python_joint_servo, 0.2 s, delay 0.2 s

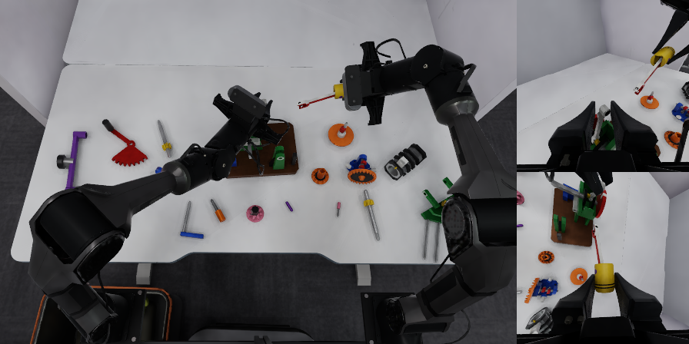R joints 5 106 -95 24 59 -110, 458 -199 233, 40 40 -82, 86 15 49, 32. L joints -38 109 -65 -31 -23 35, 440 -12 207, 84 -44 -32, -51 -84 -17, 25. Camera -1 3 849, 39 -1 -92, 1 -100 2
right.servo_j([0.083, 1.849, -1.663, 0.423, 1.021, -1.918])
right.gripper.move(0.032)
left.servo_j([-0.670, 1.900, -1.129, -0.540, -0.409, 0.610])
left.gripper.move(0.025)

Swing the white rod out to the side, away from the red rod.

right.gripper.move(0.000)
left.servo_j([-0.580, 1.838, -1.024, -0.210, -0.429, -0.017])
left.gripper.move(0.024)
